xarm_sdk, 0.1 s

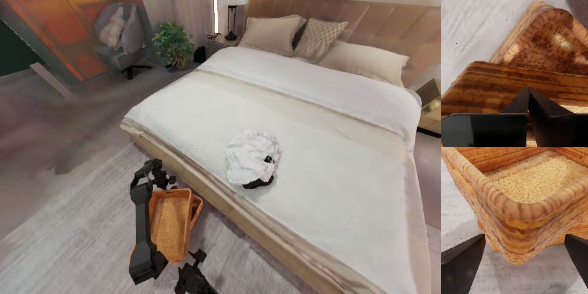R 23 192 226, -2 85 -53, 100 2 0, 75. L 219 596 213, -26 -27 -93, 73 -68 0, 0. Camera 238 92 1154, 45 34 -82, 59 -81 -1
right.set_servo_cartesian([22.6, 191.7, 225.6, 179.5, -57.8, 91.8])
right.set_gripper_position(740)
left.set_servo_cartesian([218.5, 596.1, 213.4, -179.8, 22.2, 47.1])
left.set_gripper_position(0)

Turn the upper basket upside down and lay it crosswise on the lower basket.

right.set_servo_cartesian([22.0, 197.5, 221.9, 179.6, -57.9, 91.7])
right.set_gripper_position(735)
left.set_servo_cartesian([215.8, 594.6, 202.4, -179.7, 22.2, 46.8])
